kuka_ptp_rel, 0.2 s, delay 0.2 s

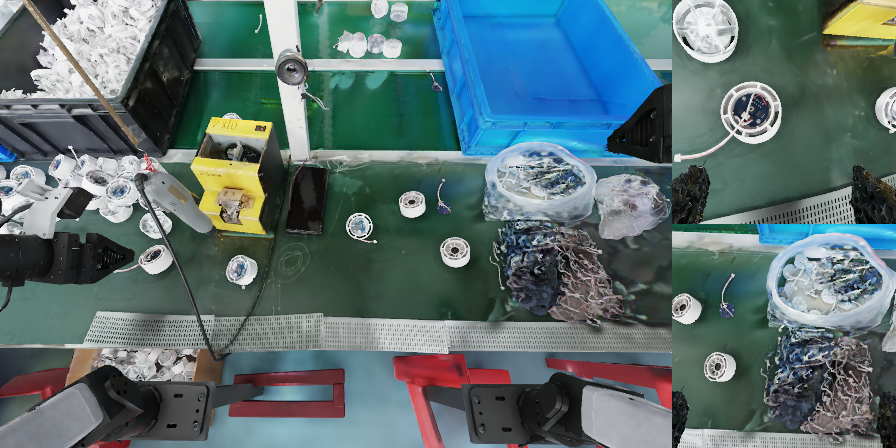R joints -13 77 100 -84 -7 -12, 278 -348 319, 48 2 -88, 2 -100 -1, 94. L joints 34 69 50 -61 27 36, 218 362 128, 37 -30 -88, -15 -95 26, 71. Camera 52 -2 565, 45 1 -89, 1 -100 -1

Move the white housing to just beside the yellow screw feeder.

L: PTP_REL {A1 -0.05, A2 -0.07, A3 -0.07, A4 0.03, A5 0.00, A6 -0.01}
L: GRIP(71.4)
